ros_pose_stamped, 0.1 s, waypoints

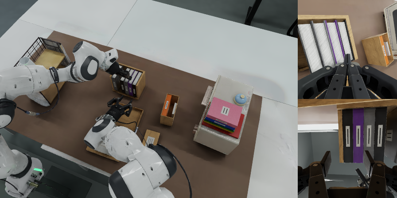R 531 11 114, 96 -11 -24, 12 99 2, 57. L 629 32 186, 27 -57 -78, -24 -82 52, 1. Camera 5 -341 1189, 46 19 -87, 38 -93 0
right_pose: {position: {x: 0.5311, y: 0.0112, z: 0.1141}, orientation: {x: 0.052, y: 0.786, z: -0.028, w: 0.616}}
right_gripper: {position: 0.0574}
left_pose: {position: {x: 0.6293, y: 0.0324, z: 0.1863}, orientation: {x: 0.940, y: -0.074, z: 0.167, w: 0.290}}
left_gripper: {position: 0.0010}

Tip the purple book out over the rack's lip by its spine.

right_pose: {position: {x: 0.5277, y: 0.0295, z: 0.1007}, orientation: {x: 0.005, y: 0.778, z: -0.002, w: 0.628}}
right_gripper: {position: 0.0575}
left_pose: {position: {x: 0.6322, y: 0.0293, z: 0.1882}, orientation: {x: 0.939, y: -0.060, z: 0.167, w: 0.294}}
left_gripper: {position: 0.0013}
